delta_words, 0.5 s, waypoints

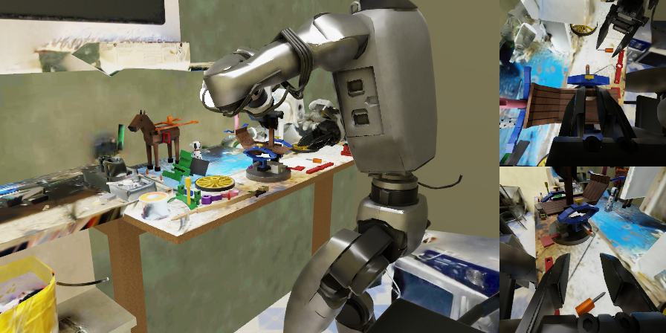R 143 249 1014, -84 31 -46, -48 1 88, 37. L 51 185 936, 35 70 62, 87 0 -49, 12. Camera 302, 0 29 96, 100 0 0

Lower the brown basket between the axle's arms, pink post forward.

R right 0 open 1 L left 1 down 7 tipaway 0 close 12
